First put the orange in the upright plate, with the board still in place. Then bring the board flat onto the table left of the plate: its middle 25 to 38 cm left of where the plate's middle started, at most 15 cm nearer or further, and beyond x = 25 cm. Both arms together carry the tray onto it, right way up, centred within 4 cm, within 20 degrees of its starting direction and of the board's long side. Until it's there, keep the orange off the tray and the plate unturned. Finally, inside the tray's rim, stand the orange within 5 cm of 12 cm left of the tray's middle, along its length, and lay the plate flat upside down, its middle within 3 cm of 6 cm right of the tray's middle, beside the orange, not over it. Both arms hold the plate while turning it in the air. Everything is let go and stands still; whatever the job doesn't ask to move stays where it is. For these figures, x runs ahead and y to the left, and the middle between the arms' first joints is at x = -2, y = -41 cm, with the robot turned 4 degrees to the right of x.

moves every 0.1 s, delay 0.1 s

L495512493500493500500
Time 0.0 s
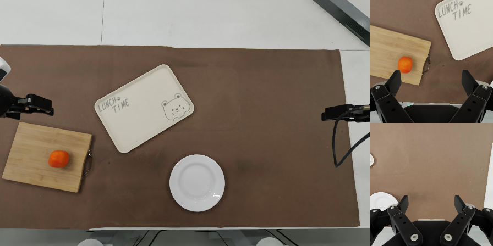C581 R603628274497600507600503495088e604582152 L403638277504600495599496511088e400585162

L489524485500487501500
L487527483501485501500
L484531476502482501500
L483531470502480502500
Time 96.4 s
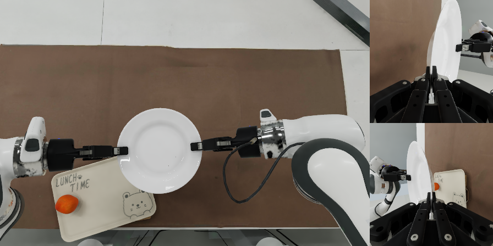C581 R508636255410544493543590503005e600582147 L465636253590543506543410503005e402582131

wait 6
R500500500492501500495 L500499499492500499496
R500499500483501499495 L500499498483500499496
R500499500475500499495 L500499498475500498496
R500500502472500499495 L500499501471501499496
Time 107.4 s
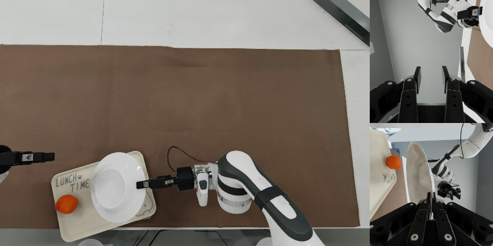C581 R465661225401493487506400506005e586586162 L418629249599491506509600501034e392582149

R477520477506501490495 L500502501
R476525479506501491495
R478527484506501493495
R480528490506501494495
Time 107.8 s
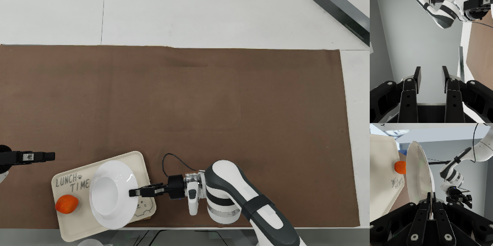C581 R459667218401501487498400505005e584587162 L418629249599492506508600501034e392582149

R486523496506500496495
R488522501506500497495
R490520503506501498495
R490519503505501498495
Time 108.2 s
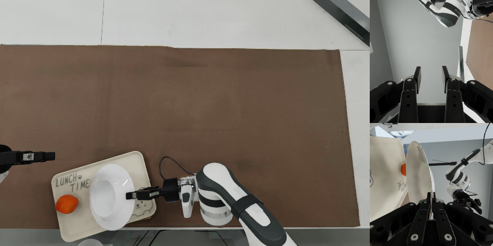C581 R456674216401503487496400504005e582588164 L418629249599492507508600501034e392582149

R491517501505501498495
R491514499505500498495
R492512499506500498495
R492511499506500498495
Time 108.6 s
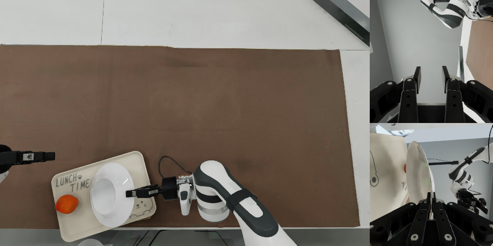C581 R455678217401503487496400505005e580590167 L418629250599492507508600501034e392582149

R492511499506500498495
R493510499506500498495
R494508499505501498495
R495506499505501498495
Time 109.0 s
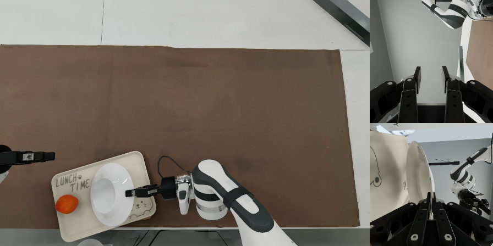C581 R454680217401503487496400505005e579591169 L418629249599492507508600501034e392582149

R495504499505500498495
R496503499506500498495
R496502499506500498495
R496502499505500498495
